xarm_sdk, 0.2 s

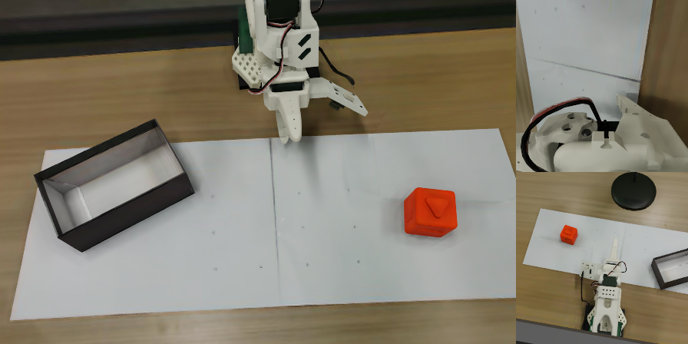R 132 -3 38, 52 -3 -85, -85 3 -52, 112. Camera 347 -49 435, -41 2 -91, 12 99 -3
arm.set_servo_cartesian([132.0, -2.7, 38.1, -148.6, -0.5, -92.1])
arm.set_gripper_position(839)

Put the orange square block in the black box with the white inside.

arm.set_servo_cartesian([138.3, 8.5, 52.7, -150.8, 0.9, -91.4])
arm.set_gripper_position(738)
